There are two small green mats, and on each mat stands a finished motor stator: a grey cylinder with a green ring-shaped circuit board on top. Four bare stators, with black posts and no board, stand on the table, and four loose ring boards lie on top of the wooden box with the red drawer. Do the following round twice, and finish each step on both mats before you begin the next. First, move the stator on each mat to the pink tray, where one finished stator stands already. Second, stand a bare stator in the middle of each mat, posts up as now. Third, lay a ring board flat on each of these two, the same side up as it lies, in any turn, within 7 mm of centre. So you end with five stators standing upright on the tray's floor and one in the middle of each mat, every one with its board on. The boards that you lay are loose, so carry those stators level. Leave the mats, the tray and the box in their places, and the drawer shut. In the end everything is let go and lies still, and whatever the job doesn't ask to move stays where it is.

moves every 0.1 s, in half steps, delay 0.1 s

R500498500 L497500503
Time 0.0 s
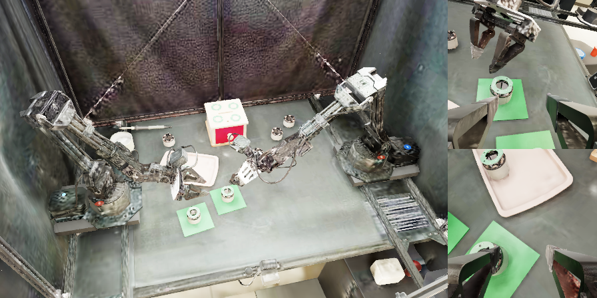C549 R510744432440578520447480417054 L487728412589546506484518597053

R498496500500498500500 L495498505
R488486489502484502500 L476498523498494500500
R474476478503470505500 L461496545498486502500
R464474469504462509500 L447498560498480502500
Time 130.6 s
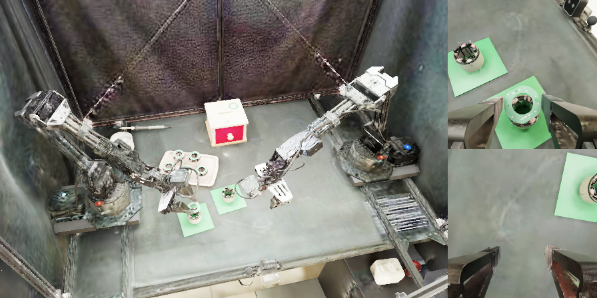C549 R537738403486599492548499412052 L478739400570570488519498598042

L495528497501502506490
L493526496
L492530498503502507490
L490530500503502507490
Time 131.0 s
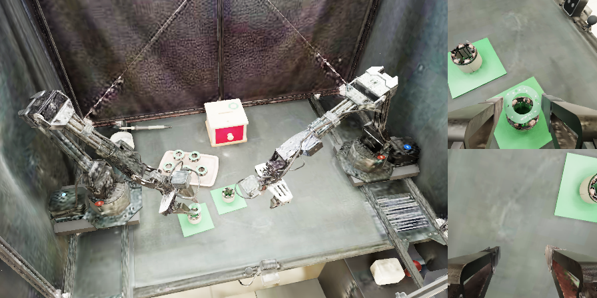C549 R537738403486599492548499412052 L479740400571570488519498598042

L490526498501502506490
L488522499
L490520500
L489518502503500507490
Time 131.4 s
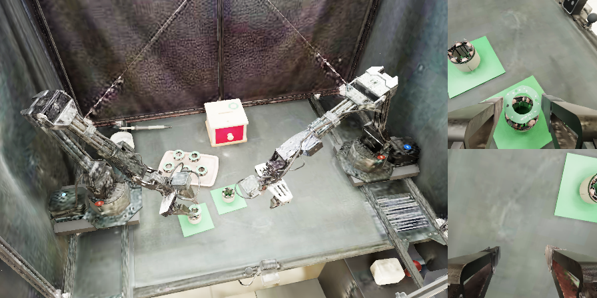C549 R537738403486599492548499412052 L479742399570570487520498598042

L490518500
L490516500
L490514498
L494508499
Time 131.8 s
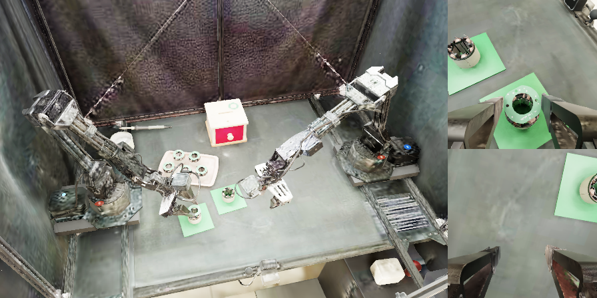C549 R537738403486599492548499412052 L478743400569571488519498598042

L498504500
hold
hold
hold
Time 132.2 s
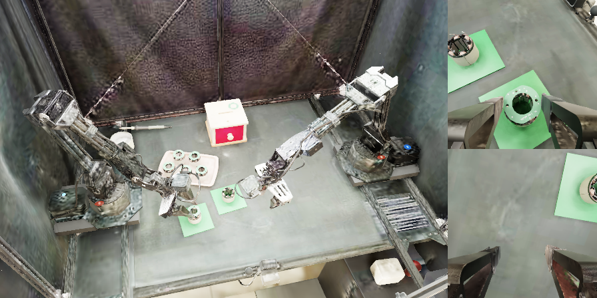C549 R537738403486599492548499412052 L477744400569572488520498598042

L500502500500500500514
L500502500500502500512
L500498500500500498508
hold
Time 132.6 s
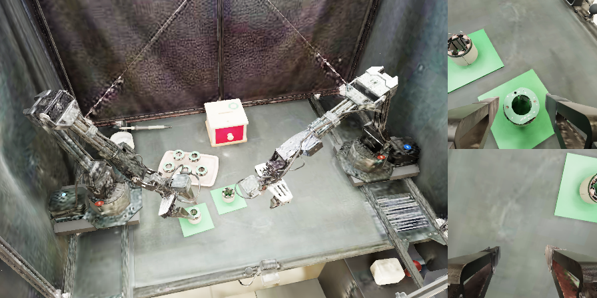C549 R537738403486599492548499412052 L477744399568572488521497598052

hold
hold
L502492498
L502486498
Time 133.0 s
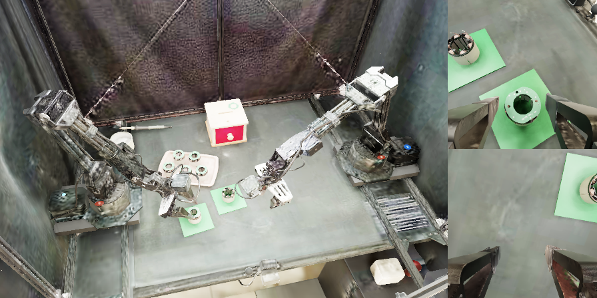C549 R537738403486599492548499412052 L477744400569572488520497598052

L506466512499496496500
L511446525497490493500
L522444550498480489500
L528450568498474489500
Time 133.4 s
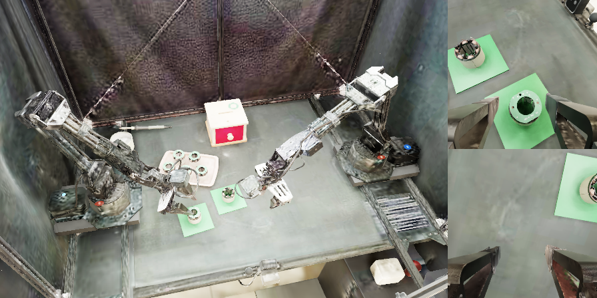C549 R537738403486599492548499412052 L477739402570570490517498599052

L529462578500470492500
L529466582499470494500
L530470585501470496500
L530472585501472496500
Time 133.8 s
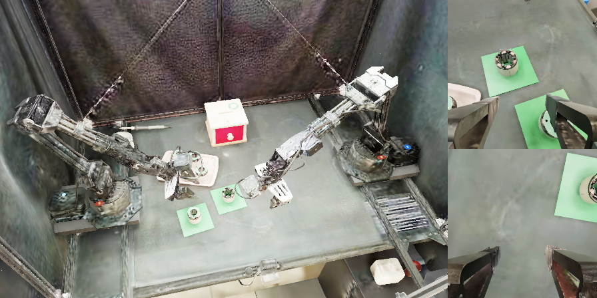C549 R537738403486599492548499412052 L481733414574567502499498600052

L530474585500472498500
L530476585500474498500
L530474585500474498500
L528474586500474498500
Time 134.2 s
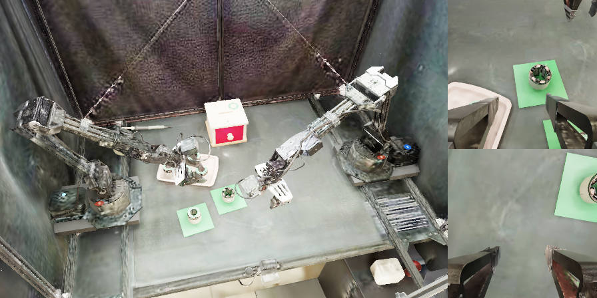C549 R537738403486599492548499412052 L485730428573567514483498599052

L528476586500476500500
L528474586500478500500
L528474586500478500500
L528474586500478500500
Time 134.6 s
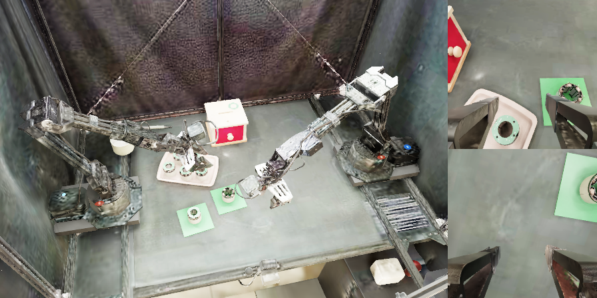C549 R537738403486599492548499412052 L490727442570567524469498595052

L530474587502480498500
L528476586502482498500
L527476588500482498500
L527474588500482498500
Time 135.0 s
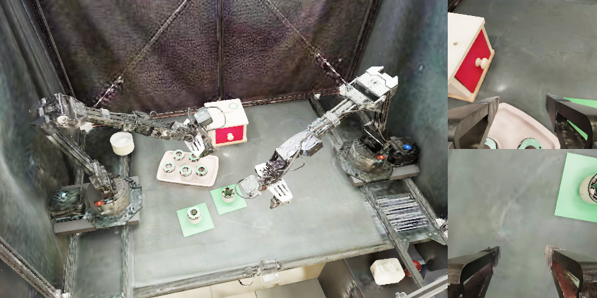C549 R537738403486599492548499412052 L494724456566568532459497591052

L525474590500482498500
L525476588500484498500
L525476590502484498500
L525476590503484497500
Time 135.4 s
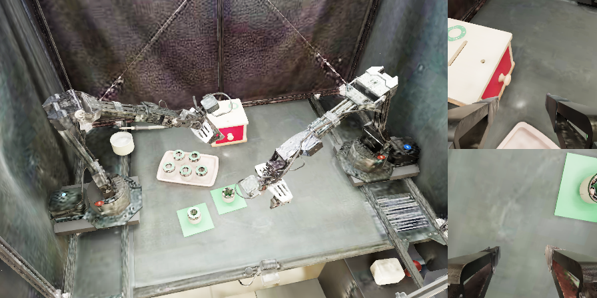C549 R537738403486599492548499412052 L498722470562568538450498587052

L527476590503486497500
L527478590503486497500
L526478592503488497500
L525478590503488497500
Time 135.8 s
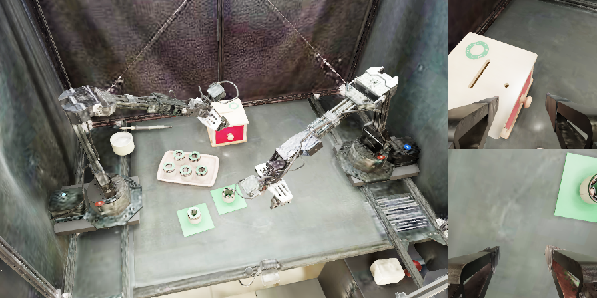C549 R537738403486599492548499412052 L503721484559568543443497582052

L524478592503488495500
L522480591503488495500
L523484589503488495500
L521484587505490497500
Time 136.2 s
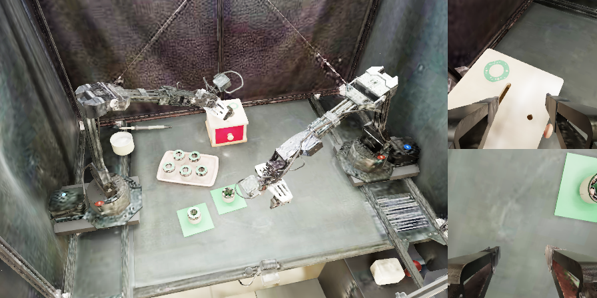C549 R537738403486599492548499412052 L507721498557568547438497578052

L515484561503492497500
L511486550503494497500
L512490546503494497500
L510486539503496497500
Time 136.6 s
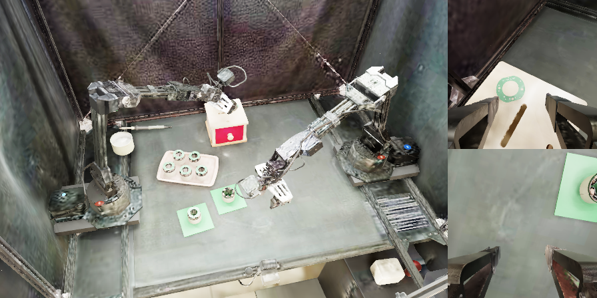C549 R537738403486599492548499412052 L510723508555568549435497576052

L507488534
L507490534503496497500
L504486528
L503486521502496498500
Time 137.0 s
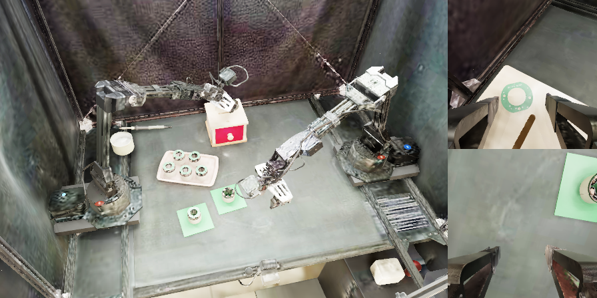C549 R537738403486599492548499412052 L511726512553569550434497575052

L501486521
L502484519
L500482516
L502484517
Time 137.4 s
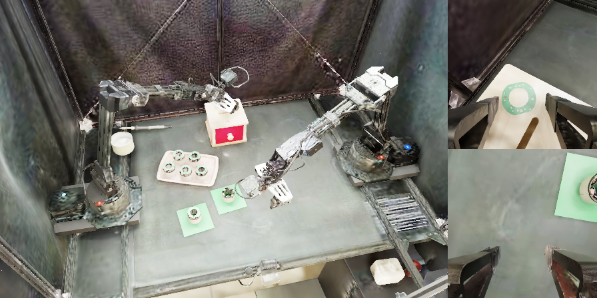C549 R537738403486599492548499412052 L511728513552570550434496575052

L502482517503498495500
L500484516
L503480515503498495500
L501486513
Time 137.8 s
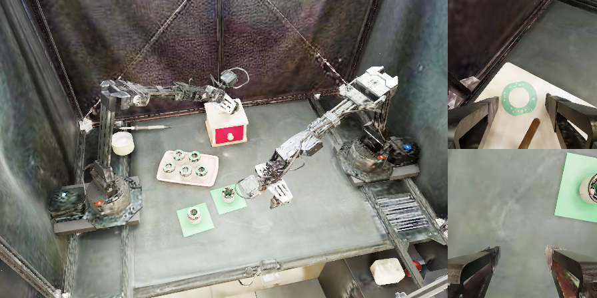C549 R537738403486599492548499412052 L512730513552569549433497574052

L499484512
L497486512
L498486510
L497486512
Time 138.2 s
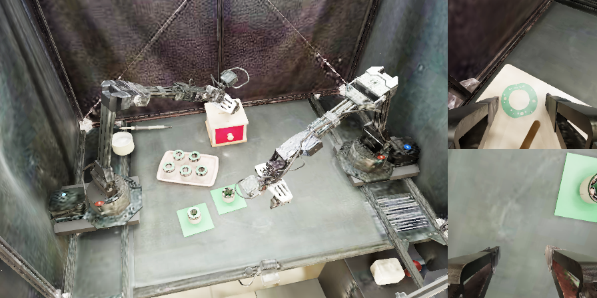C549 R537738403486599492548499412052 L512730514553569550433497574052

L498486510
L497484512
L496486509
L498486508
L501486504
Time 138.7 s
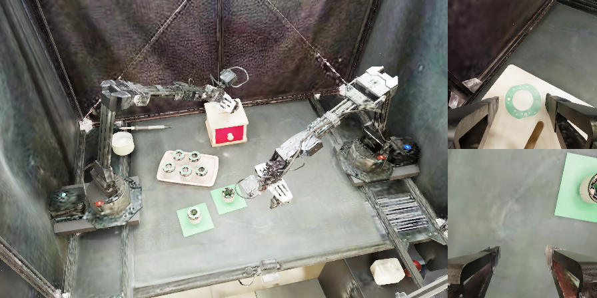C549 R537738403486599492548499412052 L511730515552569550433497574052

L504490501
L502488500
L502490498
L502494498
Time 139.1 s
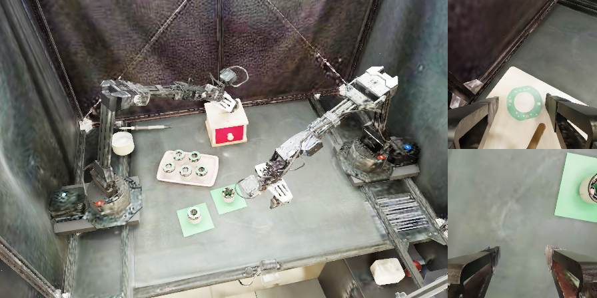C549 R537738403486599492548499412052 L511729515553568551433497574052

L500494500
L502494498
L500494498
L500496498
L502496498
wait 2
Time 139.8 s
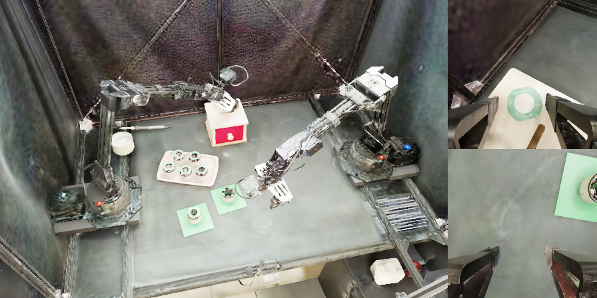C549 R537738403486599492548499412052 L511728515553568551433497574052

hold
L503502497
L505506497
L503510497500502502500
L500514498
L500520498
L500522498497500503500
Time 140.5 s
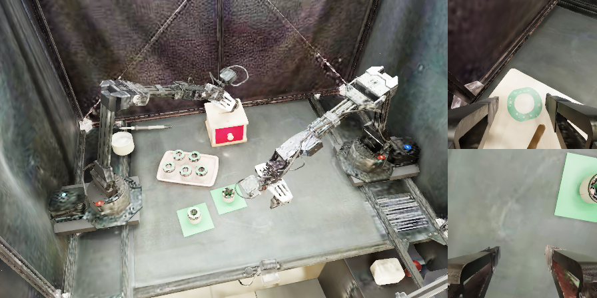C549 R537738403486599492548499412052 L511728515553568551433497574052

L498528498495500505500
L499532496495500505500
L499536496495500505500
L500536498495500505500
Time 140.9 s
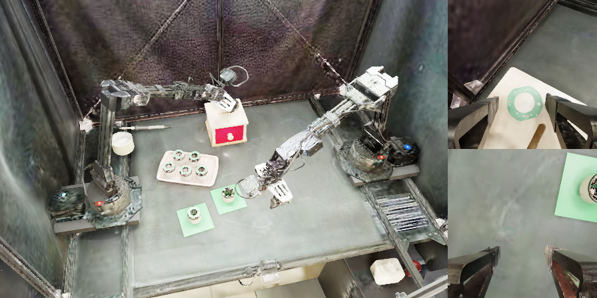C549 R537738403486599492548499412052 L511729515552569550433497574052

L498536498495500505500
L500500500500500500500
L500500500
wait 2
L500502500500500500477
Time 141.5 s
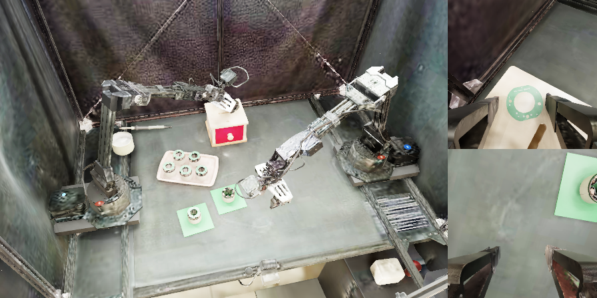C549 R537738403486599492548499412052 L511730515552569550433497574052

L500502500500500500477
L500502500500500500487
L500502500500500500489
L500502500500500500489
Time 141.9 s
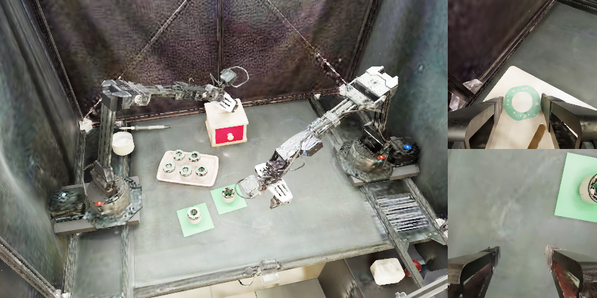C549 R537738403486599492548499412052 L511730515552569550433497574041

L500500500500500500489
L501478494
L500456492500502498490
L500448465503504497490
L499452442505508495490
L498476420502512498490
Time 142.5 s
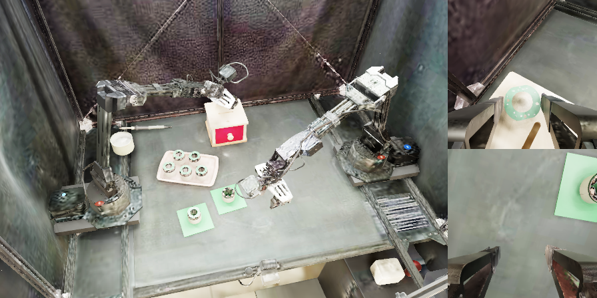C549 R537738403486599492548499412052 L511723513554567551434497575041

L498496411500514500490
L493508412500514502490
L493514412500512502490
L492516410500514502490
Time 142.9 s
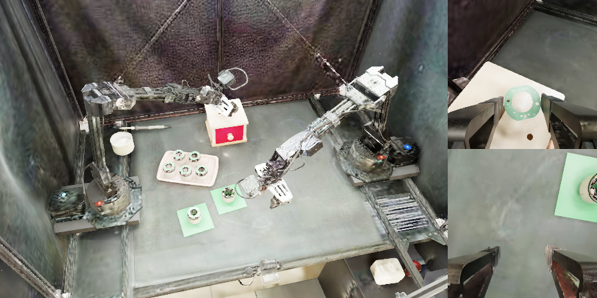C549 R537738403486599492548499412052 L511720498559566547439497580041

L491520412500514502490
L491520412498514502490
L491522412500516502490
L491524412500516502490
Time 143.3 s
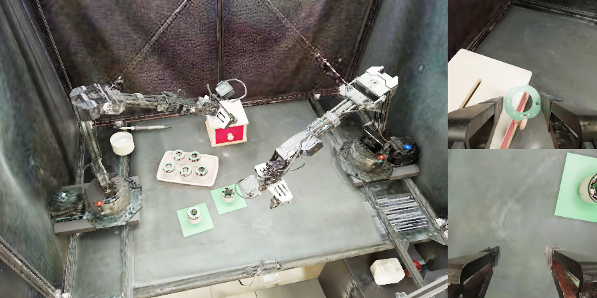C549 R537738403486599492548499412052 L510720483563565542446497584041

L491526412500516502490
L489528413500518502490
L491528412500518502490
L491530414500518502490
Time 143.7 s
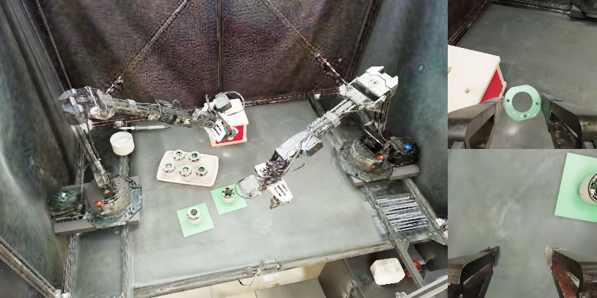C549 R537738403486599492548499412052 L509721468568564536455497589041

L489532411500518502490
L489536413499518504490
L489536413499520504490
L488540415499520504490
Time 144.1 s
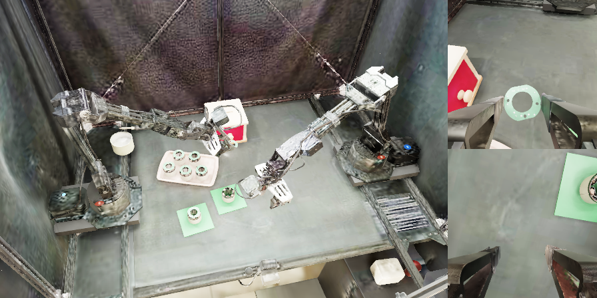C549 R537738403486599492548499412052 L509723454573562529466497594041

L488542415499520506490
L486546415498520508490
L486548417498520508490
L487552421498520510490
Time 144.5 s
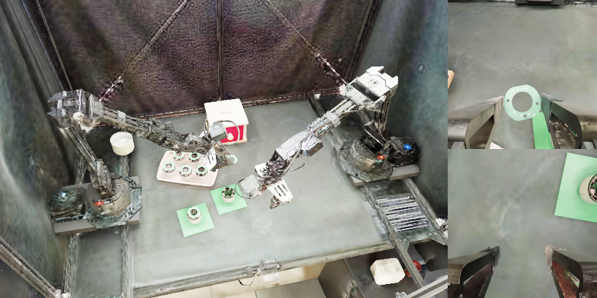C549 R537738403486599492548499412052 L508727439576563519477497597041

L488552427500520510490
L486548452500512510490
L486550460499510512490
L486554464497510512490
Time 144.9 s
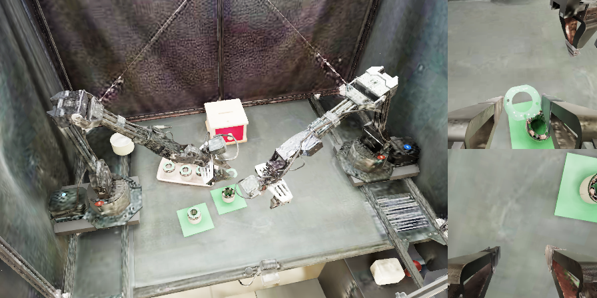C549 R537738403486599492548499412052 L508731428577563512488496599041

L486550472497508512490
L485550476499508512490
L484550478499506514490
L486546482499504512490
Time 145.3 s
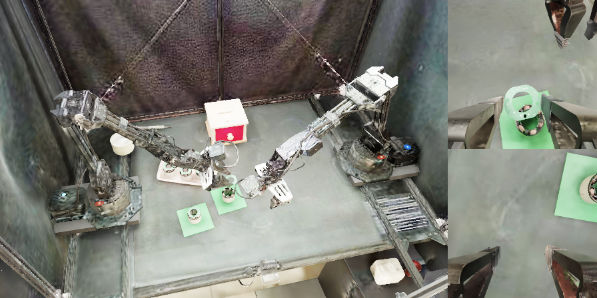C549 R537738403486599492548499412052 L508734424576565508492497600041

L486546489500502510490
L486548491500502510490
L487542495498500510490
L485542495500502510490
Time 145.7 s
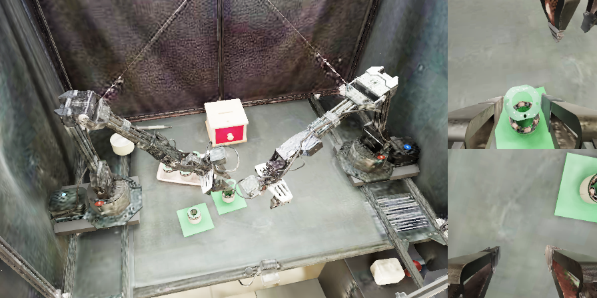C549 R537738403486599492548499412052 L507737422575566507494497600041

L486544497500500508490
L486544497498500508490
L486542497498500508490
L486542497500500508490
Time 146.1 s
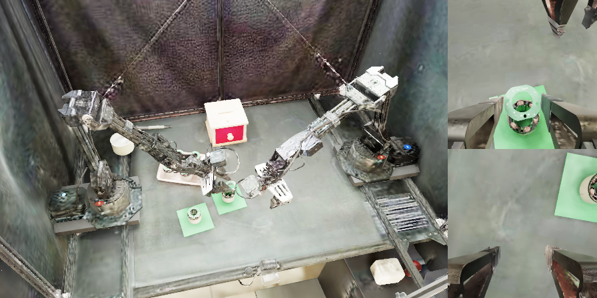C549 R537738403486599492548499412052 L508739421575566507494497600041

L484542500500500510490
L484538498500500510490
L484534498500500510490
L484534498498500508490
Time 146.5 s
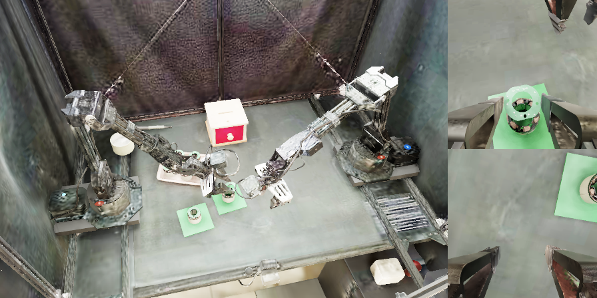C549 R537738403486599492548499412052 L508740421575566507494497600041

L484532498500502508490
L486530499500500508490
L488522499498500508490
L492514498
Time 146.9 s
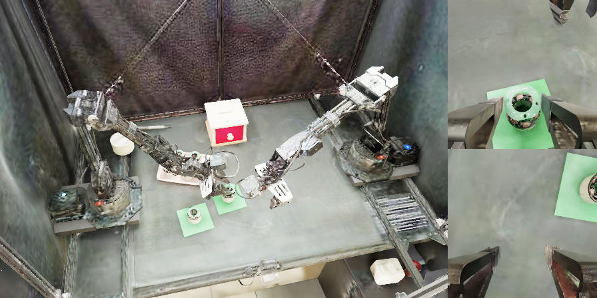C549 R537738403486599492548499412052 L507743421574567506494497600041

L496508501
L496506501
hold
hold
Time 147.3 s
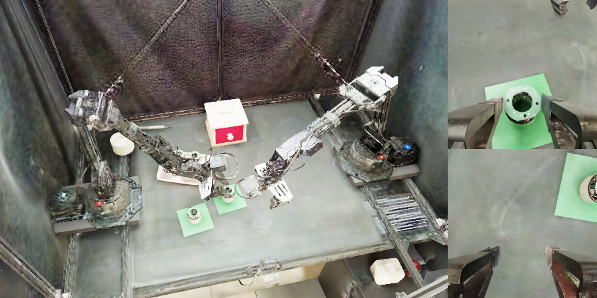C549 R537738403486599492548499412052 L506744421572569506495497600041

hold
hold
L500500502500498500514
L502498502500498498512
